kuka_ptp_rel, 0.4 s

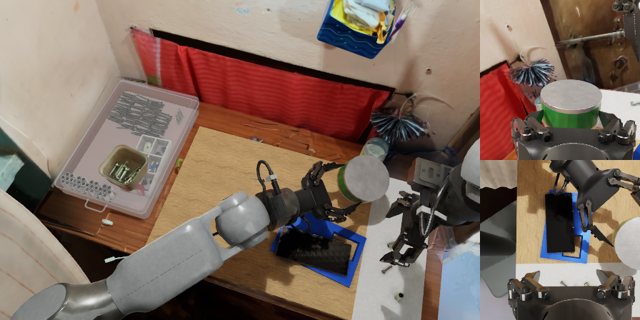R joints -51 -58 13 129 86 -30 -44, 289 -302 184, 10 14 -99, 84 -55 0, 89. L joints 3 -75 49 -93 -34 21 12, 433 -310 128, 20 -93 -31, -95 -10 -31, 87. Camera 123 27 896, 49 -14 -86, -27 -96 0

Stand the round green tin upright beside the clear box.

L: PTP_REL {A1 -11.79, A2 0.73, A3 14.52, A4 -1.07, A5 31.61, A6 -12.31, A7 -2.87}
L: GRIP(46.4)
